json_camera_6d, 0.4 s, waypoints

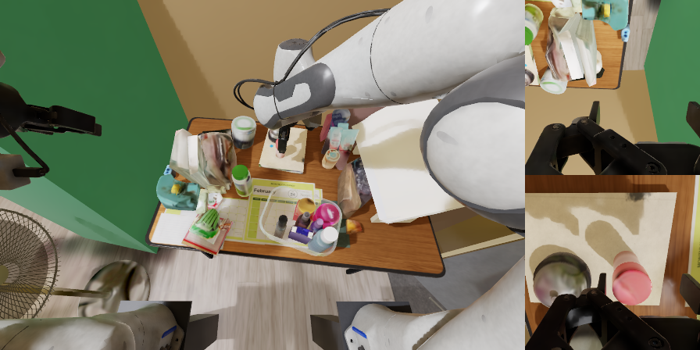R 75 -113 767, 1 52 85, -19 84 -51, 76. L -348 -83 401, 2 1 100, -100 -3 2, 87. Camera 708, -1 -51 -86
{"right": {"position": [0.075, -0.113, 0.767], "rotation": [0.981, 0.157, -0.112, -0.192, 0.839, -0.510], "gripper": 0.076}, "left": {"position": [-0.348, -0.083, 0.401], "rotation": [-0.034, 0.999, -0.013, -0.999, -0.034, 0.019], "gripper": 0.087}}

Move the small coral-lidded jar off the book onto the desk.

{"right": {"position": [0.070, -0.115, 0.788], "rotation": [0.978, 0.173, -0.118, -0.209, 0.842, -0.497], "gripper": 0.057}, "left": {"position": [-0.348, -0.083, 0.401], "rotation": [-0.034, 0.999, -0.013, -0.999, -0.034, 0.019], "gripper": 0.087}}
